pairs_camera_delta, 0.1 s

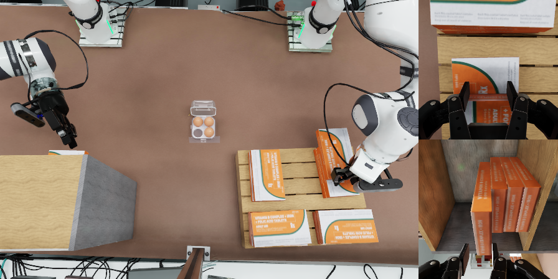R -422 9 760, 51 81 -28, 1 32 95, 34. L 465 146 865, 0 54 84, -100 4 -3, 57. Camera 1040, 0 -32 -95

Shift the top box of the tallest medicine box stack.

R: position x=+0 y=+2 z=+1 rotation rx=+0.2 ry=+0.0 rz=+0.1 grip=-4 | L: position x=+0 y=+2 z=+1 rotation rx=+0.1 ry=+0.1 rz=-0.1 grip=+1
